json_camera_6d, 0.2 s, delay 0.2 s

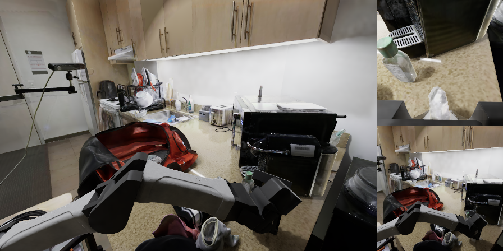R 236 295 501, 51 25 82, 80 22 -56, 33. Camera 471, -3 -94 -33
{"arm": {"position": [0.236, 0.295, 0.501], "rotation": [0.321, -0.943, 0.093, 0.798, 0.216, -0.563], "gripper": 0.033}}

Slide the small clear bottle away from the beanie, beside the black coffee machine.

{"arm": {"position": [0.252, 0.299, 0.493], "rotation": [0.326, -0.942, 0.076, 0.744, 0.206, -0.635], "gripper": 0.026}}
